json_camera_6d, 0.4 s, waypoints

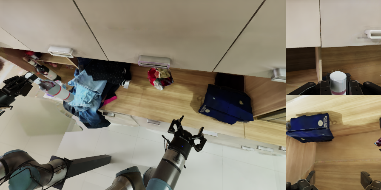R 223 122 546, 57 -60 56, -81 -49 31, 87. L -525 -90 571, 50 -74 45, 87 41 -29, 30. Camera 876, -12 -39 -92
{"right": {"position": [0.223, 0.122, 0.546], "rotation": [-0.087, 0.632, 0.770, -0.814, -0.491, 0.311], "gripper": 0.087}, "left": {"position": [-0.525, -0.090, 0.571], "rotation": [-0.027, -0.535, -0.845, 0.865, 0.410, -0.288], "gripper": 0.030}}

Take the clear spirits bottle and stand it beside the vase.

{"right": {"position": [0.223, 0.123, 0.546], "rotation": [-0.089, 0.630, 0.772, -0.813, -0.493, 0.309], "gripper": 0.087}, "left": {"position": [-0.317, -0.084, 0.531], "rotation": [0.029, -0.480, -0.877, 0.562, 0.733, -0.383], "gripper": 0.009}}
